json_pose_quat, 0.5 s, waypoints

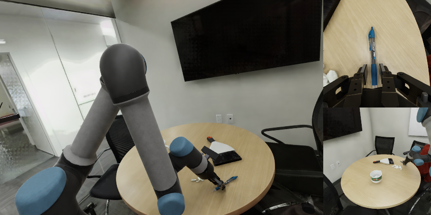R 456 -330 22, 41 -28 -87, -57 -82 0, 23. Camera -92 -518 559, 79 56 -25, 52 -83 -23
{"arm": {"position": [0.456, -0.330, 0.022], "rotation": [0.077, 0.922, -0.289, 0.244], "gripper": 0.023}}

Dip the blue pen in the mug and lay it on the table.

{"arm": {"position": [0.455, -0.328, 0.028], "rotation": [0.078, 0.922, -0.288, 0.246], "gripper": 0.000}}
